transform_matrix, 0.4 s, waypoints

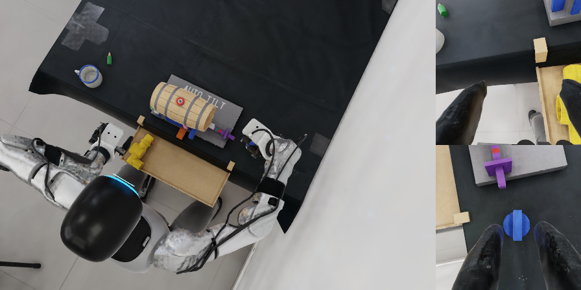R 346 -160 83, 8 49 -87, 99 -15 0, 28. L 188 199 50, 75 13 -65, 0 -98 -20, 67. Camera 101 -177 1220, 16 9 -98, 49 -87 0
right matrix: 0.129 0.989 0.075 0.346 0.857 -0.150 0.494 -0.160 0.499 0.001 -0.866 0.083; gripper: 0.028
left matrix: 0.667 -0.003 0.745 0.188 -0.151 -0.980 0.131 0.199 0.730 -0.200 -0.653 0.050; gripper: 0.067

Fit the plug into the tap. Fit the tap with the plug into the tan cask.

right matrix: 0.128 0.989 0.078 0.347 0.857 -0.150 0.493 -0.161 0.499 0.003 -0.866 0.084; gripper: 0.029
left matrix: 0.824 -0.065 0.563 0.145 -0.091 -0.996 0.019 0.157 0.559 -0.066 -0.827 0.024
